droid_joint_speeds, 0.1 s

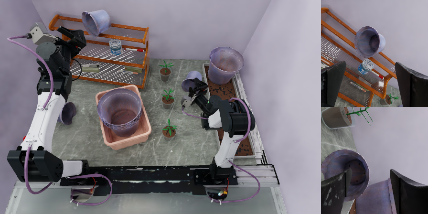R joints 4 111 31 82 -31 -75, 449 -218 128, 83 56 4, 11 -23 97, 70. L joints 0 75 75 5 -8 -35, 442 308 424, 99 13 9, 5 -80 60, 88. Camera -179 -3 950, 51 -4 -86, -1 -100 4

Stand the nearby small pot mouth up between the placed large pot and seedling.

[0.00, 0.01, 0.01, -0.01, -0.03, -0.01, 0.20, 0.00, 0.00, 0.00, 0.00, 0.00, 0.00, 0.00]
